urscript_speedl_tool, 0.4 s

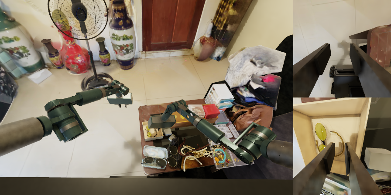R 63 867 411, -20 98 7, 97 19 16, 18. L -173 826 571, 0 98 18, 100 0 -1, 35. Base. Camera 913, 0 79 62, 100 0 0

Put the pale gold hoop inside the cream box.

speedl(in_tool([0.008, -0.010, -0.049, 0.00, 0.02, 0.00]), a=5) # right
rq_move(179) # right
speedl(in_tool([0.000, 0.000, 0.000, 0.00, 0.00, 0.00]), a=5) # left
rq_move(145) # left
set_base([0.000, 0.000, 0.000])
